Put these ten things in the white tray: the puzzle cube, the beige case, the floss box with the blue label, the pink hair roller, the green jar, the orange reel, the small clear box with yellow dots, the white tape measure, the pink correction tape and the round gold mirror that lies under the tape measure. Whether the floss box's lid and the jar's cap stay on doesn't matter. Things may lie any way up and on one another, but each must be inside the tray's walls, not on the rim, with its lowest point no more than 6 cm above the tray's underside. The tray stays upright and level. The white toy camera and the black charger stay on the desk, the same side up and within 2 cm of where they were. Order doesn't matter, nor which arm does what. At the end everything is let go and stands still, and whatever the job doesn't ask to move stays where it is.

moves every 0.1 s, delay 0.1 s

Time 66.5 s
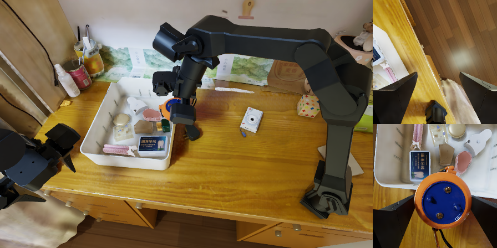C554 R484613337471596497491500600078 L430605284523597488445503416070

R447511471500486501490
R456530477500488501490
R475542488500493500490
R489543497
R498533500
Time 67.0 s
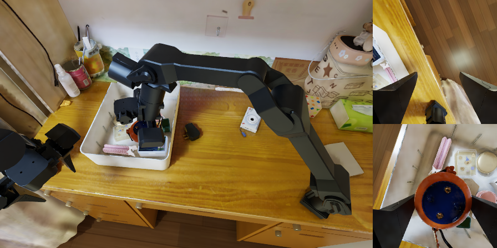C554 R466627328472596492475500597078 L430605284523597488445503416070

R499524501
R500512500500500500514
R500504500500500500509
R500501500500500500509
hold
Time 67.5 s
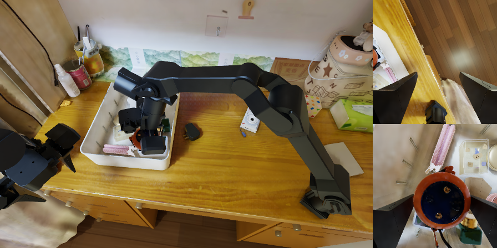C554 R466633328472596492475500597087 L430605284523597488445503416070

hold
hold
R504481501
R507462501
R521449504500505500500
R535446508501510500500
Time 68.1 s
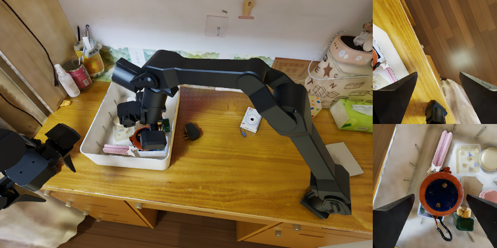C554 R469621328472596493476500597087 L430605284523597488445503416070

R552468513501519500500
R564489516501525500500
R568505517501528500500
R569507518502529500500
R569508517502532501500
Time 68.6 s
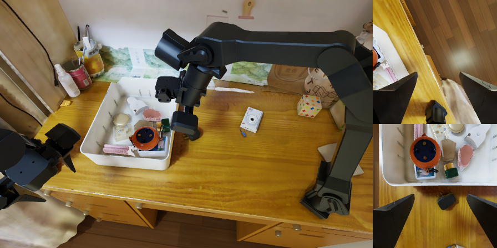C554 R500613336472596508517497598087 L430605284523597488445503416070

R569508517502533501500
R570508517502535501500
R571508518502536500500
R570507517502536500500
R570507517503536501500
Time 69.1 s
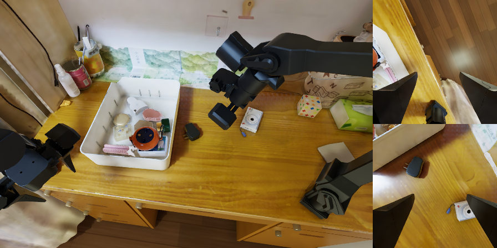C554 R535616345483595526571493571087 L430605284523597488445503416070

R570507517504536501500
R570507517504535500500
R571506516504534500500
R571506515504533500500
R571506515503531501500
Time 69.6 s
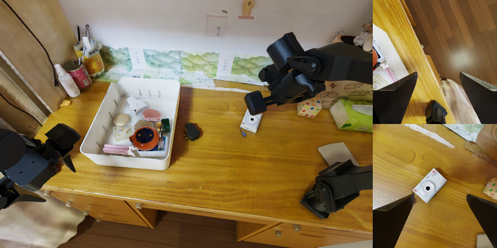C554 R570619353503592538598490517087 L430605284523597488445503416070

R571506516503529500500
R570505516503525500500
R567505515503522500500
R555504512502516500500
R542502509501510500500
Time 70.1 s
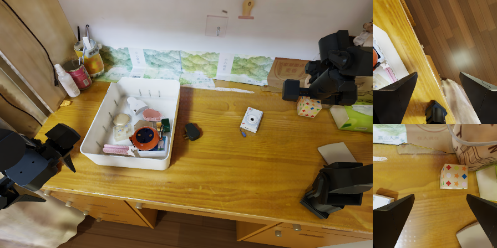C554 R604622360519590538596490474087 L430605284523597488445503416070

R521501505501504500500
R507500502
hold
hold
hold
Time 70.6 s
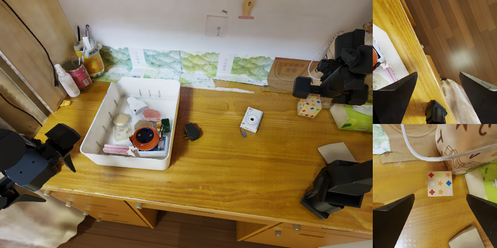C554 R608622361520590538595491471087 L430605284523597488445503416070

R503514506
R506528512
R507535515
R508534516
R506526512
R504519509
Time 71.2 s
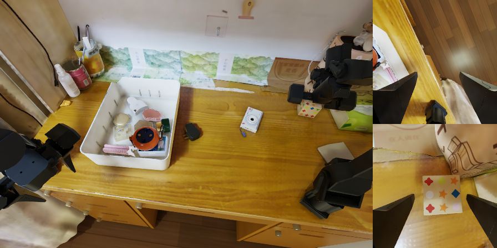C554 R612635367520590538595491471087 L430605284523597488445503416070

R502509504500500500460
R501503501500500500460
R500500500500500500460
R500500500500500500460
R500500500500500500460
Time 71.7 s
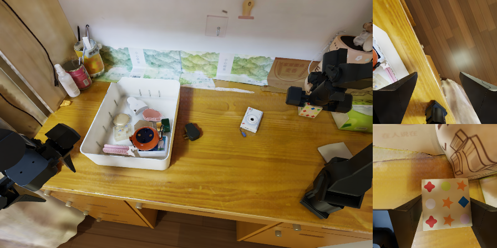C554 R612639369520590538595491471054 L430605284523597488445503416070

R500500500500500500460
R500500500500500500460
R496486499
R491472499
R488461498
